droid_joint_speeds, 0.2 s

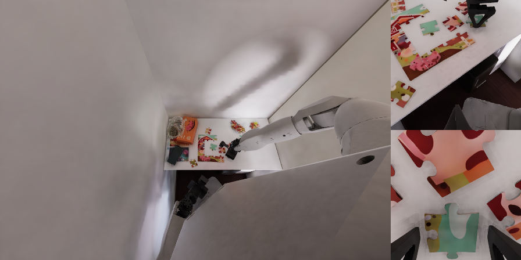R joints -17 -62 85 90 -79 -29 -21, 221 -366 18, -1 1 -100, 34 -94 -1, 61. L joints -17 34 -49 -109 -7 18 21, 201 -66 181, 20 -75 -63, -97 -25 -1, 0. Torso joints -36. Base. Head -38 65. Camera 183 7 983, 34 -27 -90, -62 -79 0

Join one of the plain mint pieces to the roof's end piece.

[0.02, 0.04, 0.00, -0.06, 0.02, 0.04, 0.02, 0.31, 0.00, 0.00, 0.00, 0.00, 0.00, 0.00, 0.00, 1.00, 0.000, 0.000, 0.000, 0.00, 0.00, 0.00]
